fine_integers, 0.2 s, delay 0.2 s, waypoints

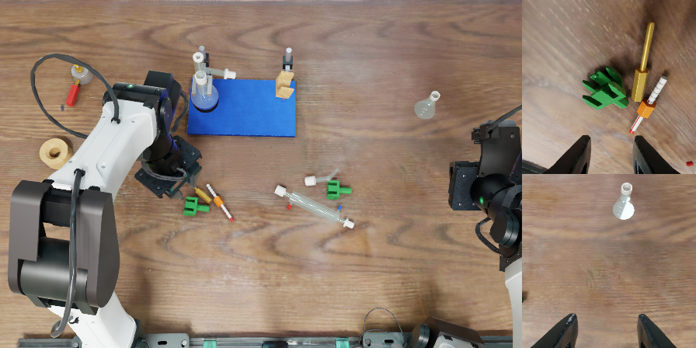R 283 -301 196, 64 0 -77, 0 -100 0, 37. L 284 164 84, -21 -19 -96, 75 -66 -3, 27. Camera 31 33 906, 32 -1 -95, -1 -100 1
28290,-30148,19611,-29530,12,-10701,3737,28438,16437,8444,27514,12491,-4110,2736

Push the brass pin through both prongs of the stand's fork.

28343,-30116,19527,-29532,16,-10730,3768,30941,16924,7444,27012,12173,-4844,2754
